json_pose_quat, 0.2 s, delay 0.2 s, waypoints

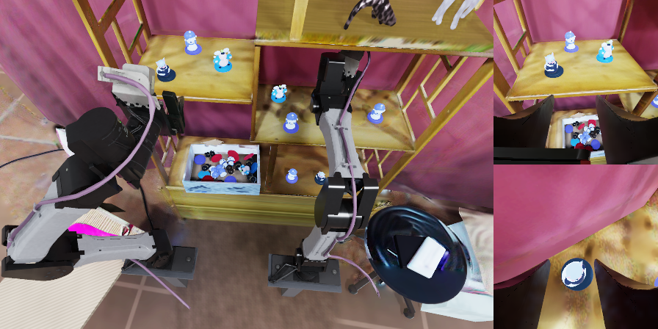R 482 -293 330, 82 -49 -29, -51 -86 1, 59. L 209 147 505, 99 -8 8, -8 -100 -1, 58. Camera -196 -47 900, 54 3 -84, 8 -100 1
{"right": {"position": [0.482, -0.293, 0.330], "rotation": [0.162, 0.777, -0.210, 0.572], "gripper": 0.059}, "left": {"position": [0.209, 0.147, 0.505], "rotation": [0.027, 0.677, -0.032, 0.735], "gripper": 0.058}}

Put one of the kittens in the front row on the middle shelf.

{"right": {"position": [0.482, -0.293, 0.331], "rotation": [0.163, 0.774, -0.208, 0.575], "gripper": 0.055}, "left": {"position": [0.210, 0.146, 0.505], "rotation": [0.026, 0.679, -0.029, 0.733]}}
